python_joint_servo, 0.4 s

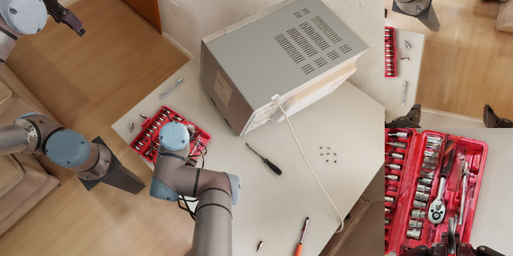R joints 127 -86 127 -131 -90 196, 254 57 67, 0 0 -100, 38 -92 0, 11. L joints 110 -120 107 -87 -91 8, 250 534 374, 18 4 -98, -22 97 0, 88. Camera 160 -116 928, 24 26 -93, 74 -67 0
right.servo_j([2.224, -1.509, 2.224, -2.286, -1.572, 3.414])
right.gripper.move(0.011)
left.servo_j([1.925, -2.097, 1.871, -1.515, -1.589, 0.137])
left.gripper.move(0.088)

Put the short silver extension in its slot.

right.servo_j([2.321, -1.438, 2.247, -2.381, -1.573, 3.695])
right.gripper.move(0.000)
left.gripper.move(0.087)
